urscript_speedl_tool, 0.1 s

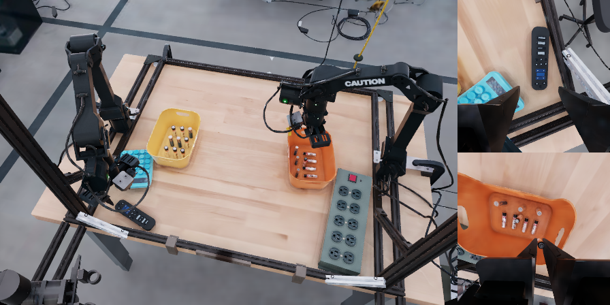R 261 890 664, 8 100 1, -13 0 99, 9. L -327 915 468, 9 98 -17, -54 -10 -84, 64. Camera 993, 0 83 56, 100 0 0

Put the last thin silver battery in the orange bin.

speedl(in_tool([0.020, -0.007, -0.004, -0.01, 0.04, -0.02]), a=5) # right
rq_move(255) # right
speedl(in_tool([0.007, -0.017, -0.006, 0.01, -0.01, -0.03]), a=5) # left
rq_move(50) # left
